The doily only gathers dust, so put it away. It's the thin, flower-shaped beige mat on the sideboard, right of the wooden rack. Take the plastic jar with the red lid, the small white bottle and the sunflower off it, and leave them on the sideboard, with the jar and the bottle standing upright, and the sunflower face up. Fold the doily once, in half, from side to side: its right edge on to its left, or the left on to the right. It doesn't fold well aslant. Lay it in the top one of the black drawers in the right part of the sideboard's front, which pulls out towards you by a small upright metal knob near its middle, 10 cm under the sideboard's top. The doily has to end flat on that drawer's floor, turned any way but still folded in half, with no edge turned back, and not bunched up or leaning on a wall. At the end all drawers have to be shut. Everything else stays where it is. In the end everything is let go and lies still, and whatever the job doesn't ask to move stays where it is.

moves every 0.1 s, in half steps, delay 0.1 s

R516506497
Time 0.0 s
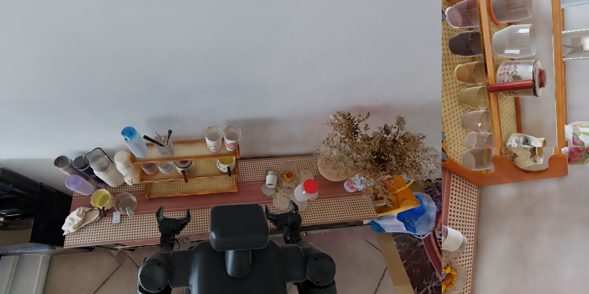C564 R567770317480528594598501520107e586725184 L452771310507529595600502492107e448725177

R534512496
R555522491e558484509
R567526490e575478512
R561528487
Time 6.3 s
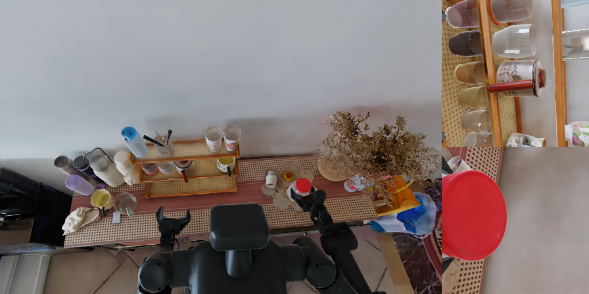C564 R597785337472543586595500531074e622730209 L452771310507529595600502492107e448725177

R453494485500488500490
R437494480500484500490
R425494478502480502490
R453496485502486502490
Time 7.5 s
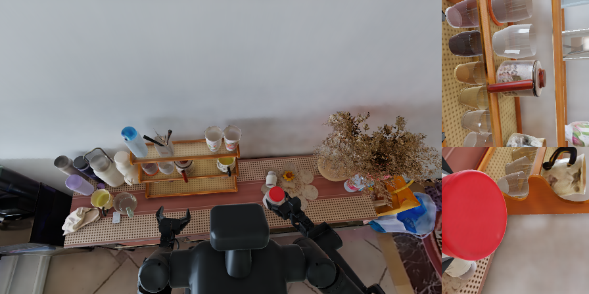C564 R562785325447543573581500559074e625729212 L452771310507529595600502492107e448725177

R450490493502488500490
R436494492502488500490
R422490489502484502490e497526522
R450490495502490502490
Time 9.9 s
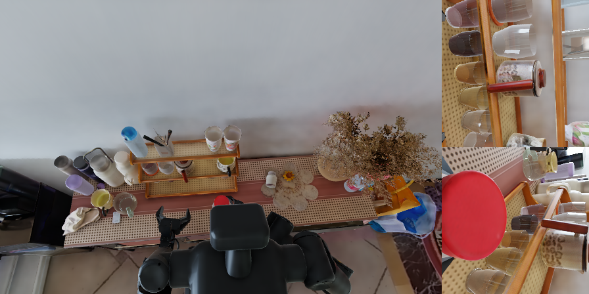C564 R500788314421543545550501587074e610756236 L452771310507529595600502492107e448725177

R490512501502498500490
R494510504
R498508504
R498510502
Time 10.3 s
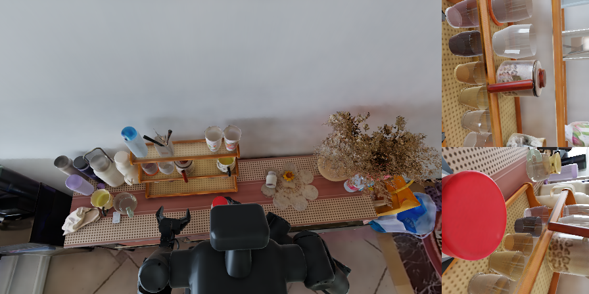C564 R499792314421543544549500587074e609757237 L452771310507529595600502492107e448725177

R500510502
R500508502
R500502504500500500534
R498498502500500500534
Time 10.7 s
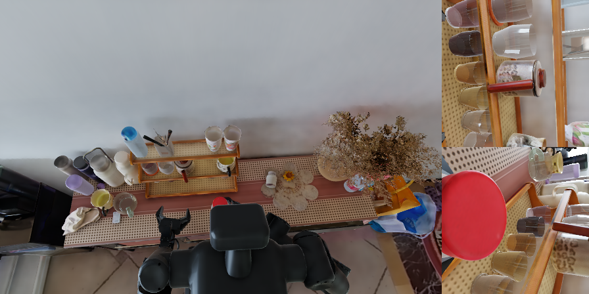C564 R499794314421543544549500587077e609757237 L452771310507529595600502492107e448725177

R498496502502500500526
R500496502502500502508
R500496504
hold
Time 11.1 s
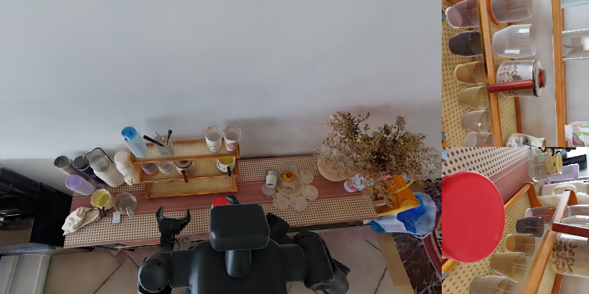C564 R498794314421542544549500587107e609757236 L452771310507529595600502492107e448725177

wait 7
R515492491
R529484484
R546478473
R556472467
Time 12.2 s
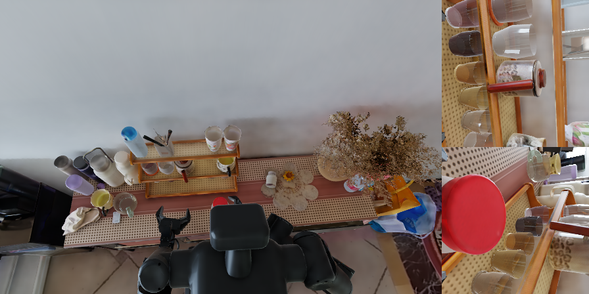C564 R502792312421542544549500587107e612754235 L452771310507529595600502492107e448725177

R556474465
R561480478494510494500
R571486486489518489500
R559488489490516491500
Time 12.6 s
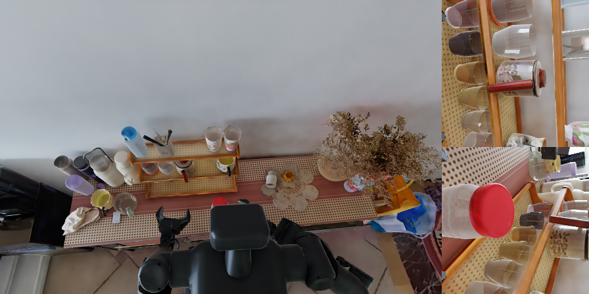C564 R516786308425546548555502584107e622744229 L452771310507529595600502492107e448725177

R554496499489520489500
R560502509483528485500
R561498516483530485500
R559494515485530485500
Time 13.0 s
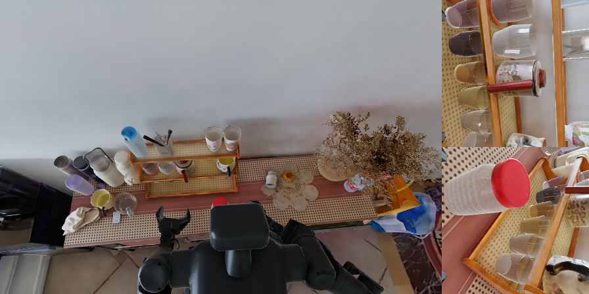C564 R529787309440558554569504572107e623741223 L452771310507529595600502492107e448725177

R559496519485530485500
R559494523485530487500
R556494533485532487500
R554494539483532489500
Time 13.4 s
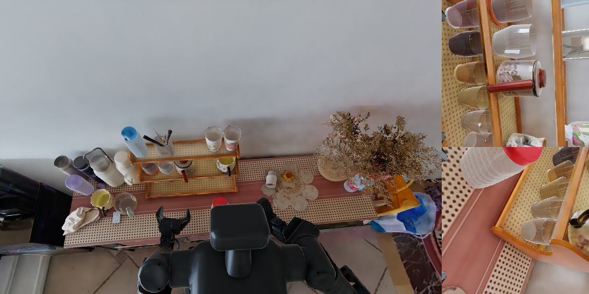C564 R540788312457571556582504557107e615746220 L452771310507529595600502492107e448725177

R549492547482532491500
R551492553484532491500e437568590
R543492559482530495495e499538620
R563506562475534491495e546512633
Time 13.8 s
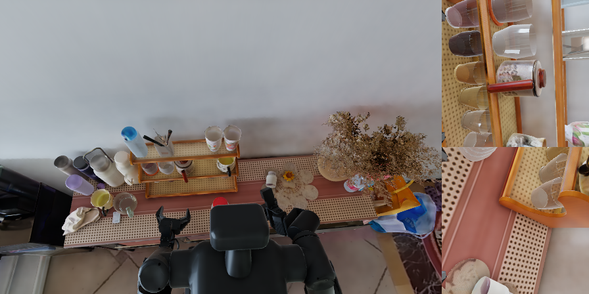C564 R548788318473580553592505539106e600759230 L452771310507529595600502492107e448725177

R572506572467538490493e580490647
R579506583461542490500e595470654
R581512583457544487495e595454654
R577516581457540487500e596432644
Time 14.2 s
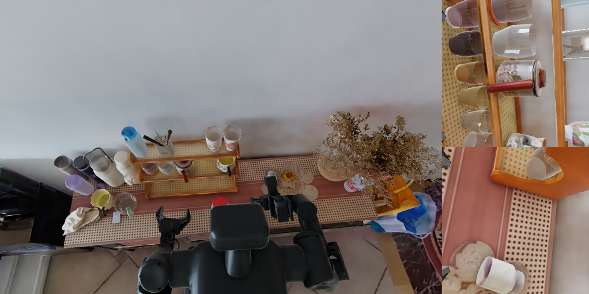C564 R557790330486591539598508515098e610757250 L452771310507529595600502492107e448725177

R556514571469528488495
R537510558476522493500
R522506537486514495500
R520504531488512495500e521458549
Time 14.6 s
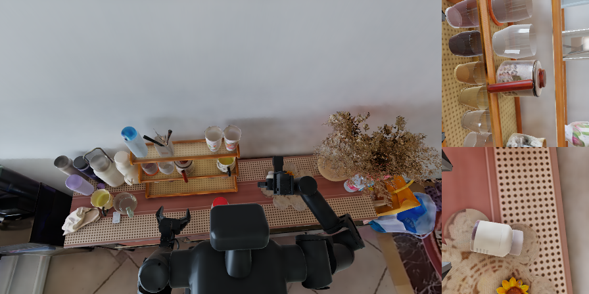C564 R566792341496597523600505496094e621746270 L452771310507529595600502492107e448725177

R518506529486514497500e519458551
R526504534488512493500
R517504525490510495500
R507502514494506498500e509474525
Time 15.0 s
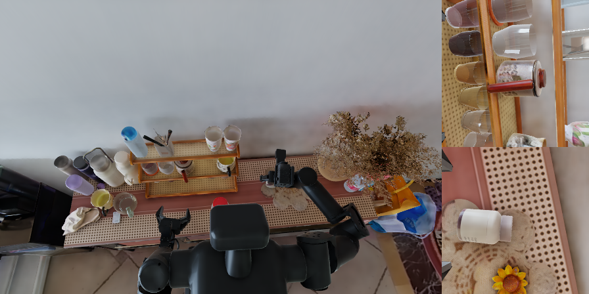C564 R569793347499599514599502487094e624739278 L452771310507529595600502492107e448725177

R507502510494504498494e511472523
R511502513494504498494
R509502515494506500500
R507502512494506500500
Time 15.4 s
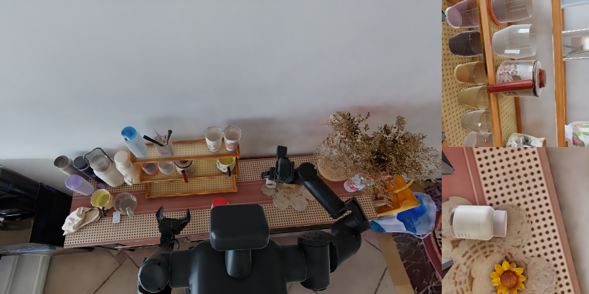C564 R571794349500599510599501483088e625735283 L452771310507529595600502492107e448725177

R505504512494504498500e507472522
R505504510494504498500e511466525
R512500509
R504500504
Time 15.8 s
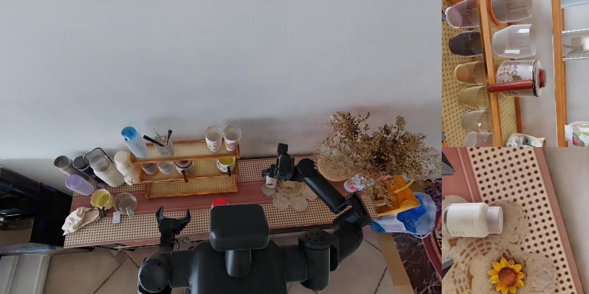C564 R571794351501600507598500480088e625733286 L452771310507529595600502492107e448725177

hold
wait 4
R500514502494498502500
R502528504488498503500
R500544506482500503500
